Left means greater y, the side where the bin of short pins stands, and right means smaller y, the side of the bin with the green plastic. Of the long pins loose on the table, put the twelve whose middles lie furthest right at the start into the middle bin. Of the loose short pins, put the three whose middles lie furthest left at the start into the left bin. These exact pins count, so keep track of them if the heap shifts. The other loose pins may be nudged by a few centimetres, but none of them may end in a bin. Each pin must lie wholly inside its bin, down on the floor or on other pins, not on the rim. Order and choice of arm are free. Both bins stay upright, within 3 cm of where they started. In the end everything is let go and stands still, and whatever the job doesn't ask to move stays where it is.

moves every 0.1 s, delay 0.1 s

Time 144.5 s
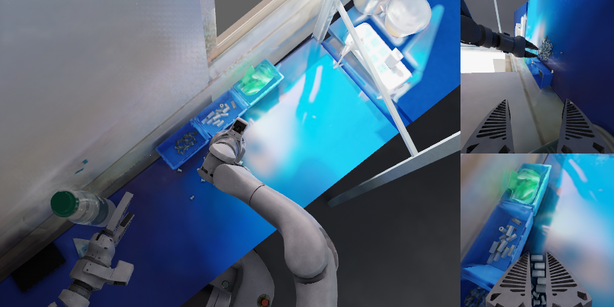C578 R510849340516588545586510450031e547739243 L434811283536538585487592464119e339739225

R500500500500500500486
R500500500500500500494
R500500500500500500495
R500500500500500500495
R501488500500497500505
R501477499500494500500
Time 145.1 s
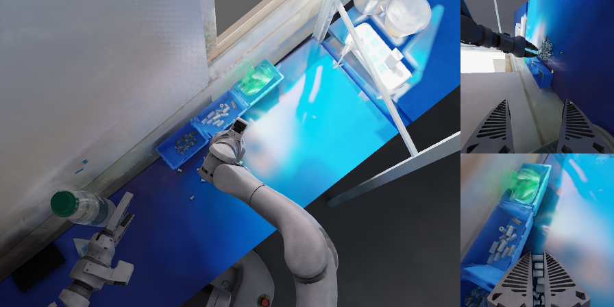C578 R509848339515588544587509452024e549736243 L434811283536538585487592464119e339739225

R503461502502485498500
R504451504503477497500
R504452511503474496500
R501455520503474496500
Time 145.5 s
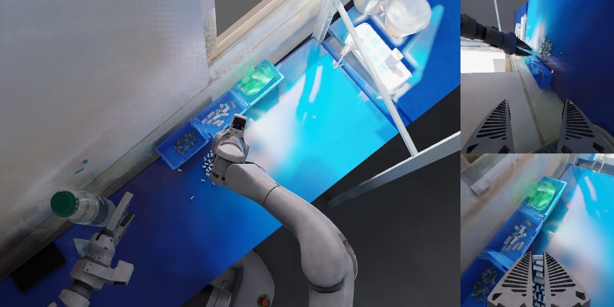C578 R508833341503587549598508480024e554727241 L434811283536538585487592464119e339739225

R495471530502474496500e492492504
R491485538502474496500e478507512
R488514530501475497500
R487530525501475497500
